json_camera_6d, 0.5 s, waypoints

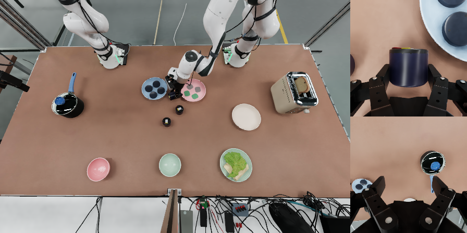R -608 -109 522, 0 31 95, -99 -14 4, 88. L -11 -162 1015, -28 44 85, -39 -86 32, 58. Camera 940, -1 -33 -94
{"right": {"position": [-0.608, -0.109, 0.522], "rotation": [-0.150, 0.940, -0.305, -0.989, -0.143, 0.044], "gripper": 0.088}, "left": {"position": [-0.011, -0.162, 1.015], "rotation": [-0.878, 0.246, -0.411, -0.392, -0.863, 0.319], "gripper": 0.058}}

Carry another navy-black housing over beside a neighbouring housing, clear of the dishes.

{"right": {"position": [-0.608, -0.109, 0.522], "rotation": [-0.150, 0.940, -0.305, -0.989, -0.143, 0.044], "gripper": 0.088}, "left": {"position": [-0.021, -0.154, 1.022], "rotation": [-0.867, 0.243, -0.434, -0.399, -0.862, 0.313], "gripper": 0.035}}
